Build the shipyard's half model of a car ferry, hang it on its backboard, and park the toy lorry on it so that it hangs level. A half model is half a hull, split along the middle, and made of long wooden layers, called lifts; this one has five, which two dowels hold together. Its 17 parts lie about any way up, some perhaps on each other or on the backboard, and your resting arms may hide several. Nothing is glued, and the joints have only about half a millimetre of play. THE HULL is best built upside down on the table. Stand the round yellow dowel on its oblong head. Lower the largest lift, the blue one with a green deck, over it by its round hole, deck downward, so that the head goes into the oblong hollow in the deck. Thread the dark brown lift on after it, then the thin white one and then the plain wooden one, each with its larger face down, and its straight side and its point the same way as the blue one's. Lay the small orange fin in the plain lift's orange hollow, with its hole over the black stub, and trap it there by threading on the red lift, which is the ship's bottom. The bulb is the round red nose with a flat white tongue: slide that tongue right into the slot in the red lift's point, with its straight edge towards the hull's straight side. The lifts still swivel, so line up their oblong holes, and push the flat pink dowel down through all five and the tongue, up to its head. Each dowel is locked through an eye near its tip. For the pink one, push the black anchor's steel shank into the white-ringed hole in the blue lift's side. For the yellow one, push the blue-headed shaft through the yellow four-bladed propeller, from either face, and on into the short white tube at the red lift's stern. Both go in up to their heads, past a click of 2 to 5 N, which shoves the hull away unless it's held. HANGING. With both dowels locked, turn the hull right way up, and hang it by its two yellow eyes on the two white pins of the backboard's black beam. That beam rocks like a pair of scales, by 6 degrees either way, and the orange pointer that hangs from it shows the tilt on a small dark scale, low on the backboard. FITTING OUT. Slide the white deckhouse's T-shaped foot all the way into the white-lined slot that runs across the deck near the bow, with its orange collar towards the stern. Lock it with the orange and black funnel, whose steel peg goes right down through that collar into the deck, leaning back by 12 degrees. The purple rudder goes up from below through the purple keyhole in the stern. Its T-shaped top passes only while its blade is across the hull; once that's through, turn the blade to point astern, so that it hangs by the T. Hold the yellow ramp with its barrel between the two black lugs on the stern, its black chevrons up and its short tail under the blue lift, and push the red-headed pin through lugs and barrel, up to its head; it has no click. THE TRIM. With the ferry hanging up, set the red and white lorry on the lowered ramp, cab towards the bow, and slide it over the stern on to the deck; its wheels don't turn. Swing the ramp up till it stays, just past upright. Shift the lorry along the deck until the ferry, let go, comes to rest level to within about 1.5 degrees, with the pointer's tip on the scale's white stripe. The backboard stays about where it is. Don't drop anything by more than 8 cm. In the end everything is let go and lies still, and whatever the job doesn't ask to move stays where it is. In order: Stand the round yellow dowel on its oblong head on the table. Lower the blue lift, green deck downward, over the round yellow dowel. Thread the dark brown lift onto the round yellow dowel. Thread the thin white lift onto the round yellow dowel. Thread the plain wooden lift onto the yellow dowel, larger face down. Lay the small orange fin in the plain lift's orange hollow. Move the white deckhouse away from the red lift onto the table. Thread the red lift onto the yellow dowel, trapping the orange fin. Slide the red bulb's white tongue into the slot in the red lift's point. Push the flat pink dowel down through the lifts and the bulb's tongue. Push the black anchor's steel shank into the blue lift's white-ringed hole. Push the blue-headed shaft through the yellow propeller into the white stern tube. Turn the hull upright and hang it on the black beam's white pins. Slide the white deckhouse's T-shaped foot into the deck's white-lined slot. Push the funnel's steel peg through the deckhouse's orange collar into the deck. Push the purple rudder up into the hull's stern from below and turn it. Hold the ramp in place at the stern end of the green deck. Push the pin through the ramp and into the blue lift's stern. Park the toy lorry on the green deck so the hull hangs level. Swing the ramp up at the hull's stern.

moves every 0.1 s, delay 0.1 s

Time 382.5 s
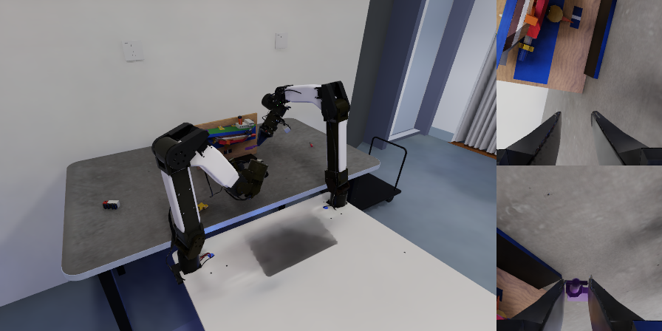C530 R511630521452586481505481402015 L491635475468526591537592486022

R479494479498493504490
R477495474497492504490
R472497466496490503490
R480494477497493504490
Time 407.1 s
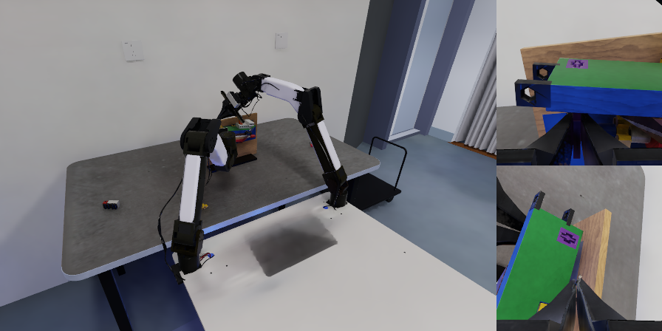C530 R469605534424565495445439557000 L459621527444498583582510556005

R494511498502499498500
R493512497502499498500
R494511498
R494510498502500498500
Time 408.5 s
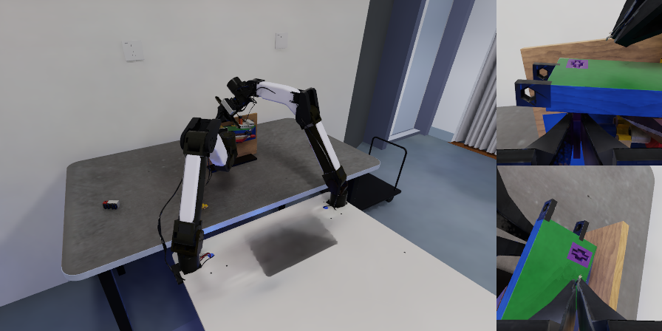C530 R465610532425567496442438552000 L459621527444498583582510556005

hold
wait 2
R500503500
R499506500
R499504500
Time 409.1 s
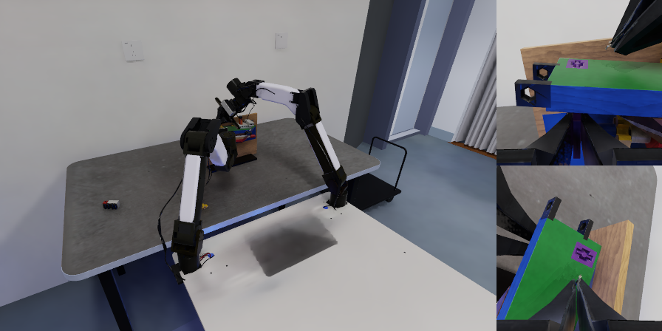C530 R465612532426567496441438553000 L459621527444498583582510556005

R499502500
R499502499
R499502499
R500502499
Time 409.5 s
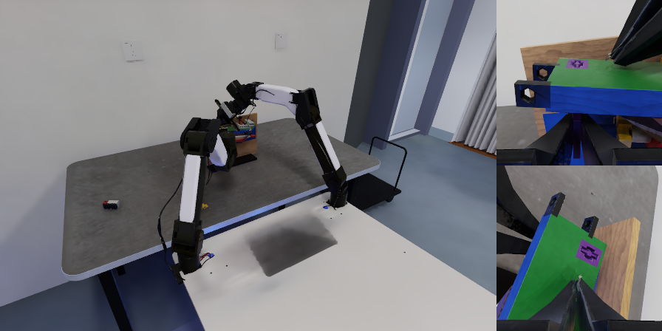C530 R465613532425566497442438552000 L459621527444498583582510556005

R500503498
R500504498
R501504498
R501504498
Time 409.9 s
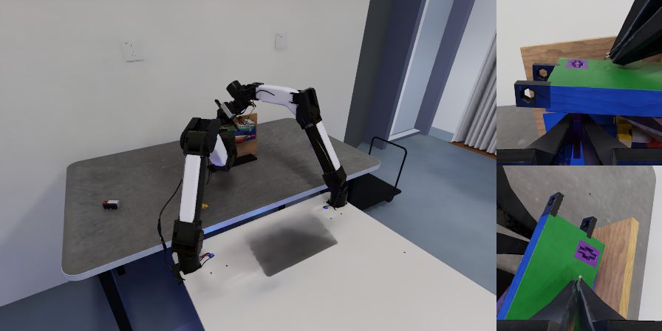C530 R464613532425566497443437552000 L459621527444498583582510556005

R501503498
R501503498
R501504498
R501504498
R501503498
R501503498
R501503498
R501503498
R501503498
R501502498
R501502498
R501502499
R501502498
R501502499
R501502499
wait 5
R500502499499500499506 L500499500501502500500
R500502499 L500499500501504500500
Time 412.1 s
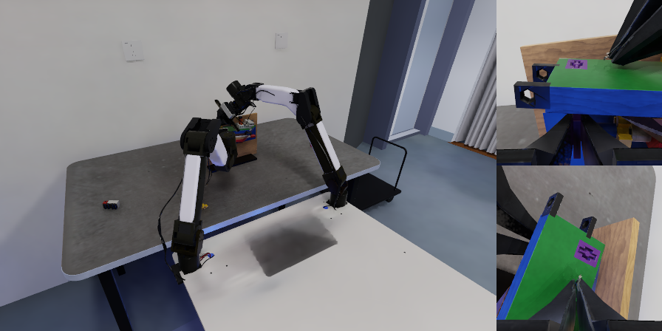C530 R464613532425566497442437552000 L459621527444498583582510556005

R500503500 L501499501501504501500
R499503501 L501499500501504501500
R498501501
R498501502 L500500500
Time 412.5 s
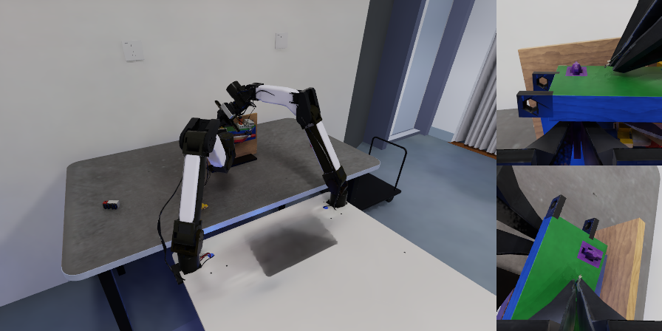C530 R465614532426567496442438553000 L459621528448496585585509552005

R498502502 L499499500
R498502501
R498502502
R498502502 L500497500
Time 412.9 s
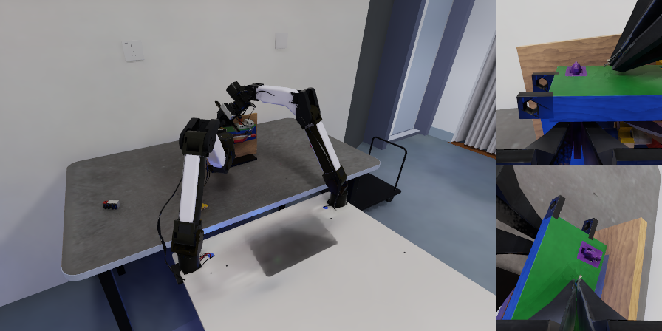C530 R465614532426567496442438553000 L459622527448497585585510552005

R498502502 L500497500
R498502502 L500497500
R498502502 L501497500
R498501502 L500497500
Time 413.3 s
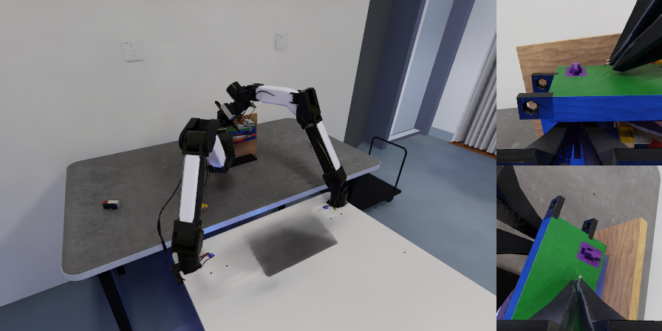C530 R465614532426567496442438553000 L459622527448497586585510552005

R498501502 L500498500
R498502502 L500498500
R498502501 L500498500
R498502502
R498502502
R498502501
R498502501
R498502502
R498502502
R498502501 L500498500500508500490
R498502501 L499499499499516500496
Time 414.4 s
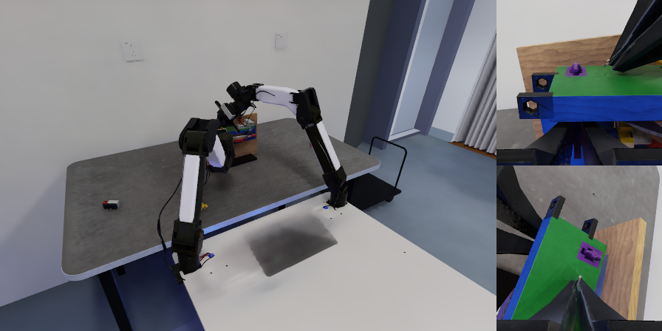C530 R465614532425567496442438553000 L459622527451497587587511549005

R498502502 L500499500498521500496
R498502502 L500499500498521499496
R498502501 L501499500498521499496
R498502501 L501499500498521499496
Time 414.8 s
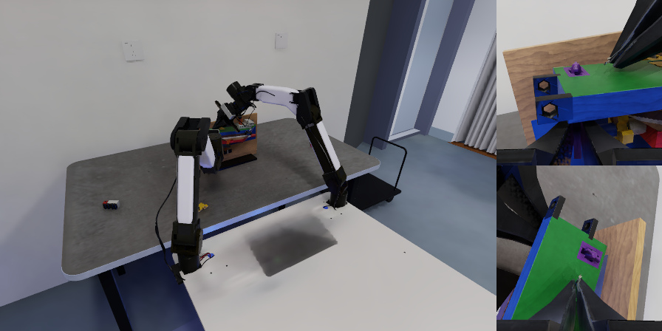C530 R465614532425567496442438553000 L459621527477501597597511523005

R498502502 L501500500498522499496
R498502502 L500500500498522499496
R498502502 L501500500498522500496
R498502502 L501500499497522500496
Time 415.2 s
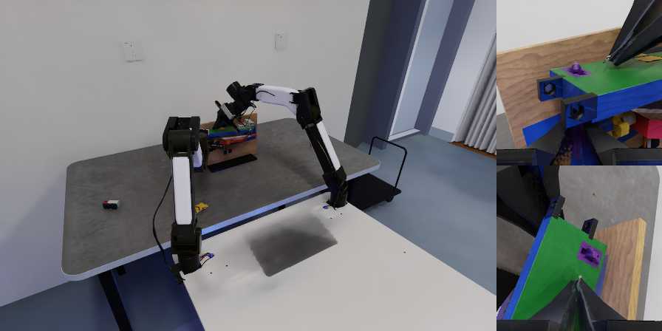C530 R465614532425567496442438553000 L458621527505503600599511495005

R498502502 L501500500497522500496
R498502502 L501500500497522500496
R498502502 L501500500498522500496
R498502502 L500500501498522500496
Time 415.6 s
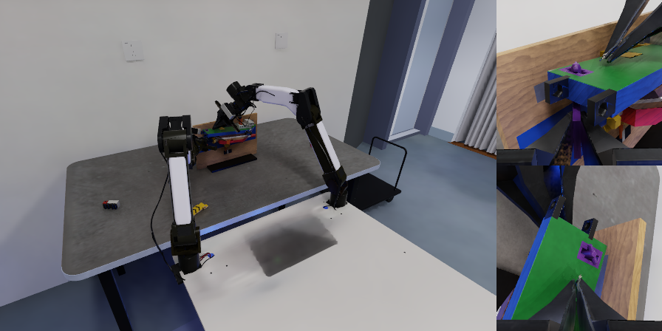C530 R465614532425567496442438553000 L457621527532507594594509467005

R498502502 L500500501498522500496
R498502502 L500500500497522500496
R498503502 L501500500497522500496
R498503501 L501501500497523500496
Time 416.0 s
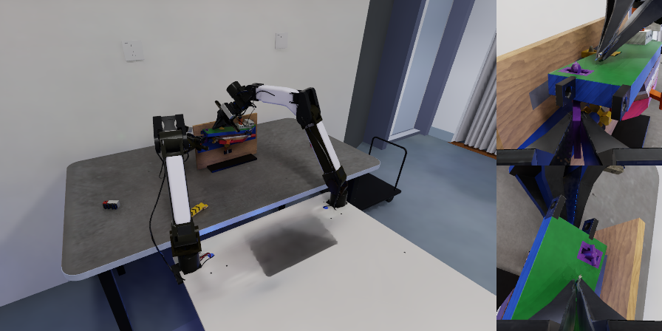C530 R465614532425566496442438553000 L457621528557509582582507443005

R498504501 L501501499497523500496
R499504501 L502501498496523500496
R499504501 L502501498496523499496
R499504501 L502502498495524499496
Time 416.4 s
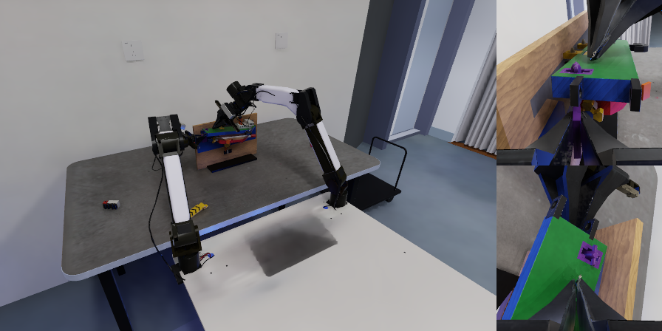C530 R465614532425566497443437553000 L456620528577510563562506422005

R499504501 L503502497496515499496
R499505500 L503503496496506498496
R499505500 L503503496497503498496
R499505500 L504502496496503497496
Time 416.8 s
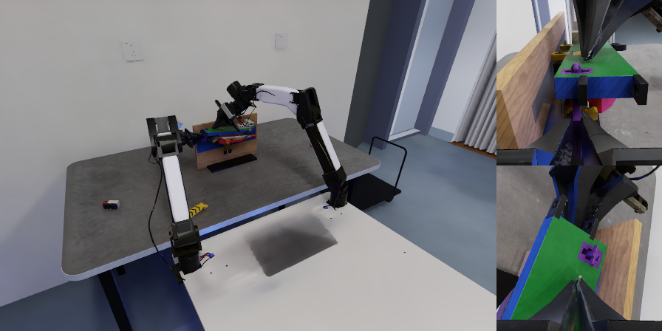C530 R464613532425566497443437552000 L456620529583511554554507416005

R499505500 L504503496496503497496
R499505500 L504502496496503497496
R499505500 L503502496497503498496
R499505500 L503502496498503498496
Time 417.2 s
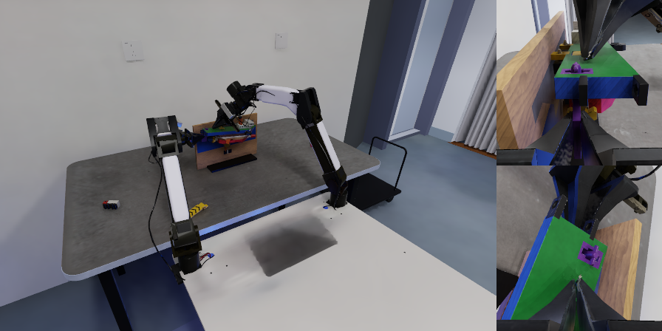C530 R464613532425566497443437552000 L456620529584512554553505416005

R499505500 L503502496498502498496
R499505500 L502501497499502498496
R499505500 L502501497
R499504501 L502501497
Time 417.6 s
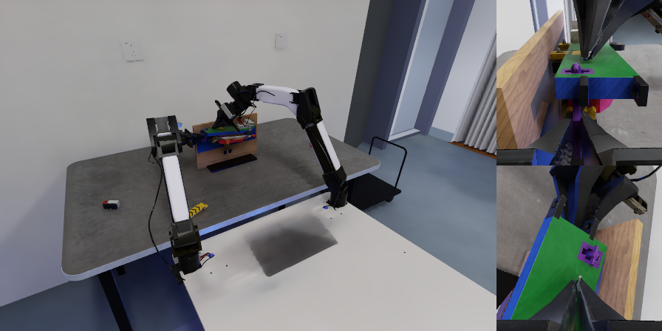C530 R464614532425566496443437553000 L456621529584512553553504415005

R499504501 L502500497
R499504501 L501500498
R499503501
R499503501 L501500498
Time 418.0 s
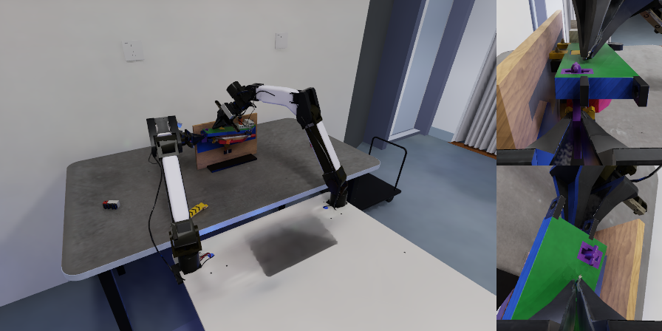C530 R465614532425566496442438553000 L456621528584511553553504415005

R499503501 L501499498
R498503501 L501499498
R499503501 L501499499
R499503501 L501500499
R498503501
R498503501
R499503501
R499503501 L501499499500501500514
R498503501 L501499499500501500512
R498501502 L499503503499498501508
R498501502 L498505506499496502500
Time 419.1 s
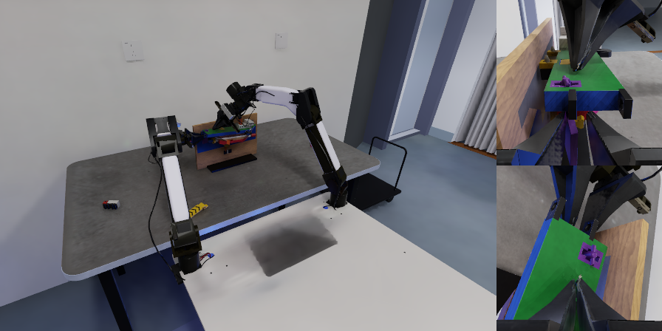C530 R465615531426567496442438553000 L457619526587509549549503413016

R498501502 L497505506499496502500
R498501502 L497505506499496502500
R498501502 L498505506499496502500
R499501502 L498504505499496502500
R499500502 L498503503
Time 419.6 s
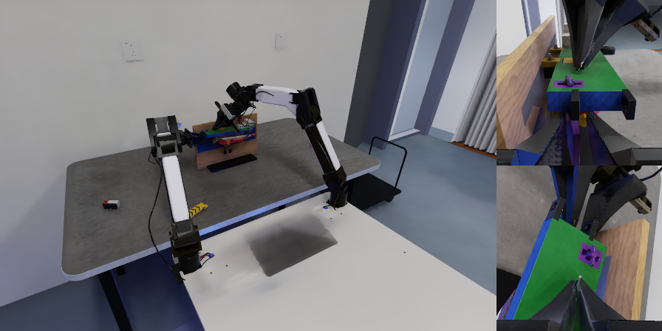C530 R464615531426567496442438553000 L456620527585510551551503414016

R499499502 L499502502
R499499502
R499499502
R500499502
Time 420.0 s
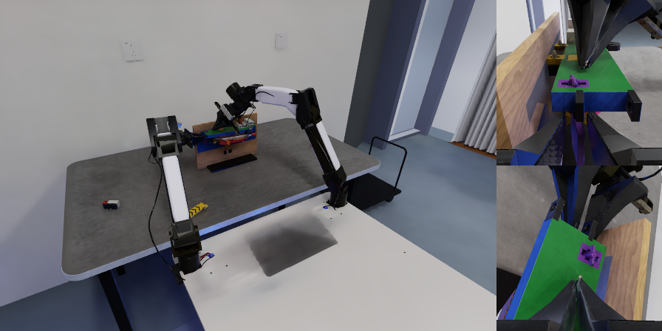C530 R464615531426567496442438553000 L456620528585511552552504415016

R500498502
R500498501
R500498501
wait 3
R500497501501500501490 L500500500500500500493
R500495501 L499501501500500500493
R500493501
R501492501 L499501501
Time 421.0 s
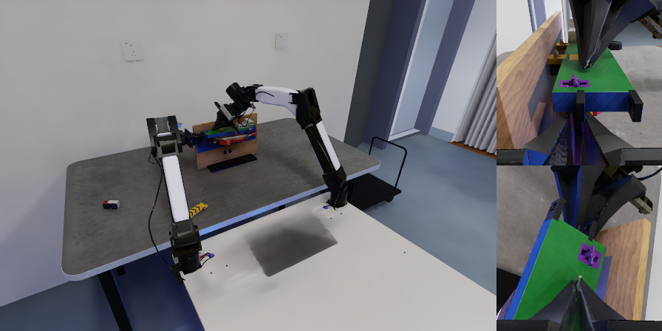C530 R464615532426567496442438553000 L456620528585511552552504415009

R501491501 L498503502
R501490501 L498505502
R500492501 L497507502
R500492501 L498506501
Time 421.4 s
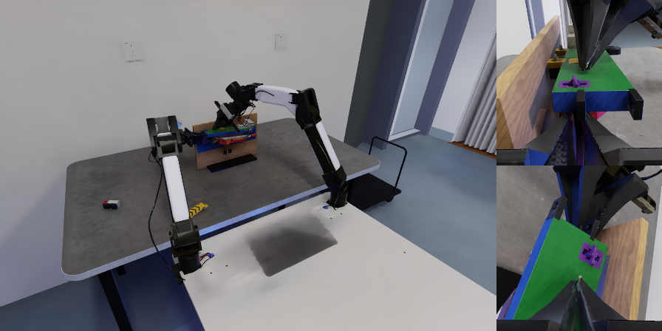C530 R465614532427568496441439553000 L456619528585510551551505414009

R500492501 L497506501
R500492501 L497506502
R500492501 L497507501
R499492501 L497506501
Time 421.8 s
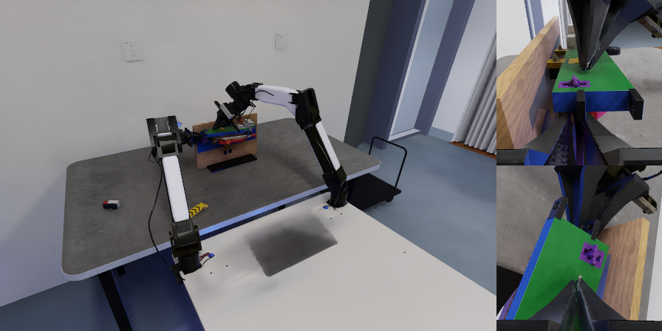C530 R465615531427568496441440553000 L456619529585510551551505414009

R499493501 L498505501
R499494500 L498504500
R499496500 L499503500
R499496499
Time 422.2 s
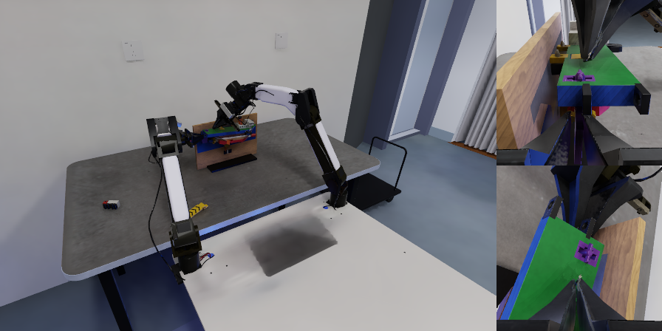C530 R465614532426568497441439553000 L456620529585511552552504415009

R499496499
R500497499
R500498499
hold
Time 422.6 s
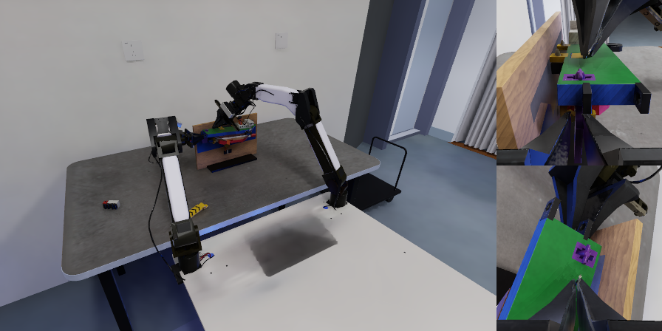C530 R465613532426567496442438553000 L456621529585511552552504415009

hold
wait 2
R507492500 L491499494500498500500
R514483500 L481498487500496500500
R523490491496501495540 L477493484501495500500
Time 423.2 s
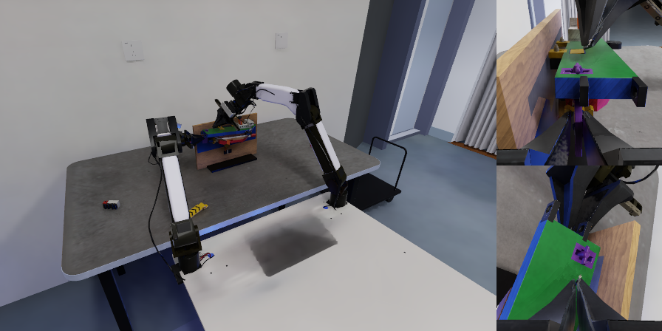C530 R466610531426567496442438552000 L453622527583511554554502416009

R529502483493502490540 L480489484502496501500
R523511483493502490538 L489491489
R521516483494502489518 L493484484500497500500
R521519481494503488505 L492477478498494500500
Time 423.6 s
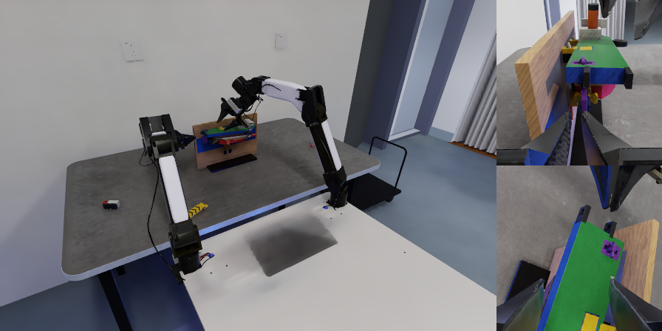C530 R475611526433573492437448557049 L447619521580512559559503419009

R523521478493503487500 L489469476498492502500
R524521478493503487500 L491471475497492502500
R524521478494503487500 L497476473496492501500
R524521477494503487500 L499476472496492501500
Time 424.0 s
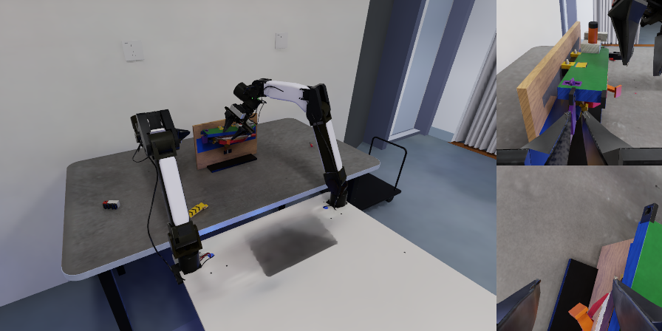C530 R484619517445582486431464562049 L443607511573515567567503426009

R518522474494503488500 L501476471496492502540
R513524473494503488500 L503478469495491502540
R510524471493503489500 L504480468495491502540
R501523473494503491500 L505483467495491502540
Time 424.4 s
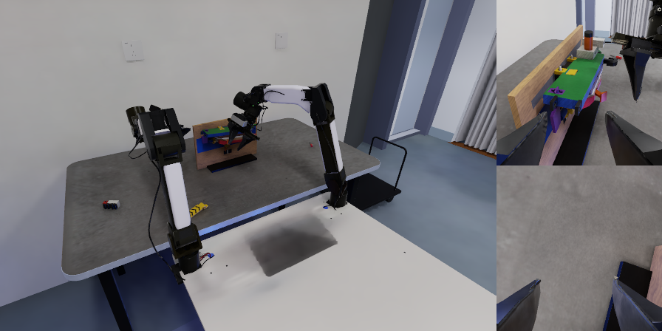C530 R489628506456588480428479566049 L445598500564521574575502434054

R493522473495503493500 L505487465495491501534
R487523473496503495500 L506489464495491501518
R484523475496503496500 L504493478497495501505
R480520477496503498500 L502497492
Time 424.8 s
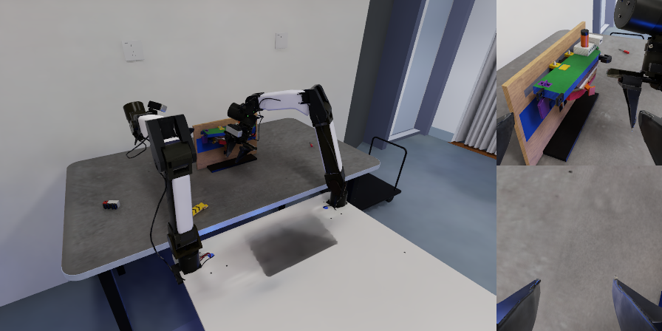C530 R485635494462589475428489568049 L446593488556526579581501442087

R478519477496503499500
R478518476496503499500
R477518474496503500500 L501498499
R478517474496502500500 L501498499
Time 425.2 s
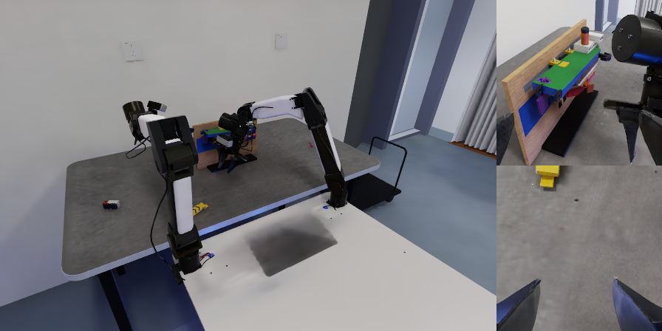C530 R477642485462588471429492570049 L446594488556526579582500442087

R479517472496502500500
R480517471496502500500
R482515473496502500500
R489511483497502499500
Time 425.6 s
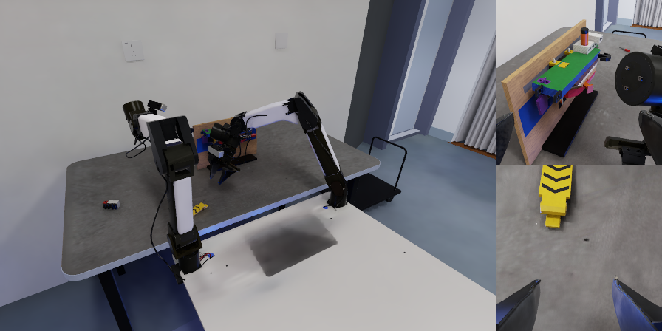C530 R470648474461586468430495571049 L446593487556526579582500442087

R492509486497501499500
R492509486
R492509485497501500500
R493507487
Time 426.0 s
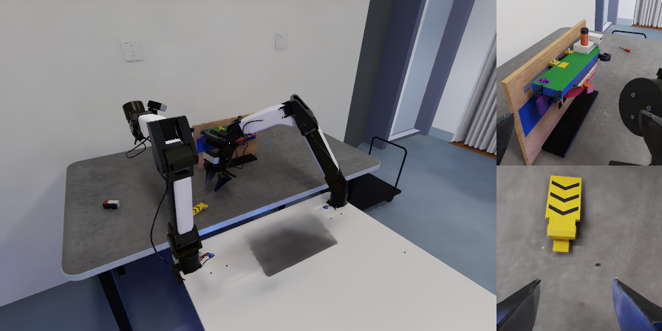C530 R467651468461585465430497572049 L446593487556526579582500442087

R494507491
R496507492
R497506493499501499500
R497506494
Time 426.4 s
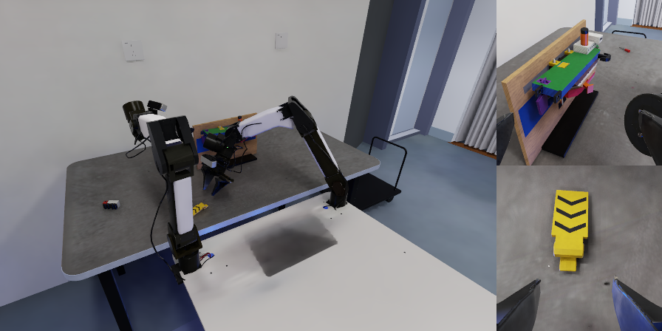C530 R465652465461585464431498572049 L446593487556526579582500442087

R496506494
R496506494499500499500
R497504497
R499503499
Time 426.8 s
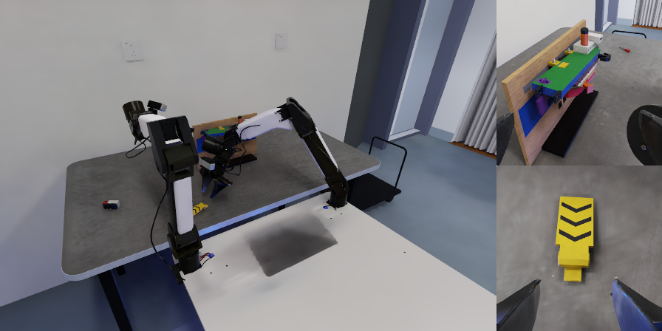C530 R465654463462585463431500572049 L446593487556526579582500442087

R499502500
R499502500
hold
R499502500
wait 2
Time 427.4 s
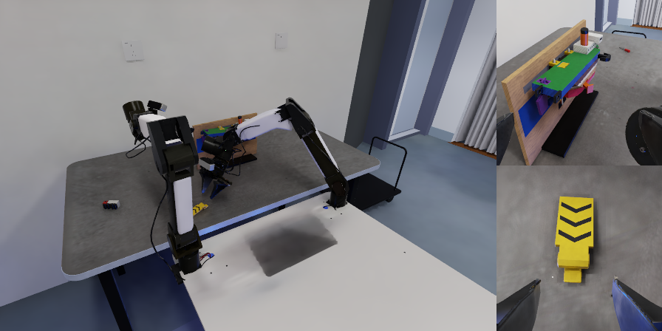C530 R464654463462585463431500572049 L446593487556526579582500442087

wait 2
R497507496500502501500
R495512493
R494514492499503500500
R495510496
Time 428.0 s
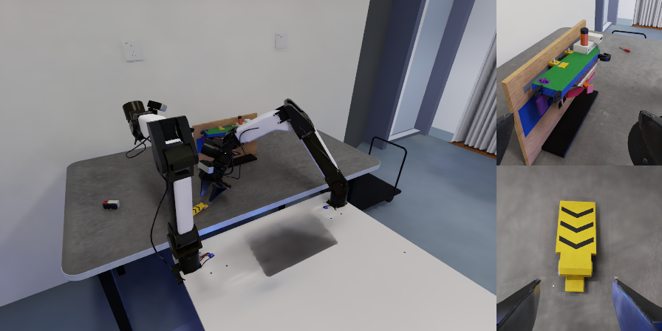C530 R463657460460584462432501573049 L446593487556526579582500442087

R496508498
R497508498
R497508498
R497508499
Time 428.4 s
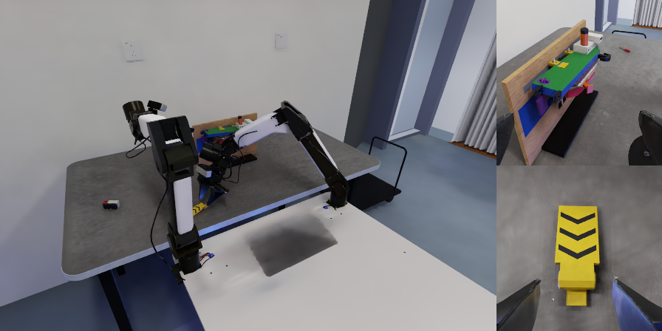C530 R461660459460583462433501574049 L446593487556526579582500442087

R497508499
R496507499
R497505500
R498503501
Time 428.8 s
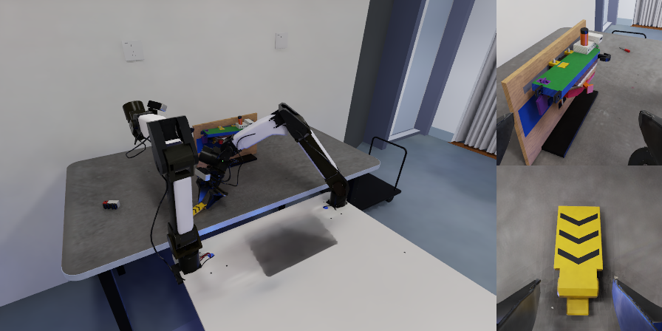C530 R461662458460584462433502574049 L446593487556526579582500442087

R499501502
R500501502502500500460
R500501501502500500460
R500501501502500500466
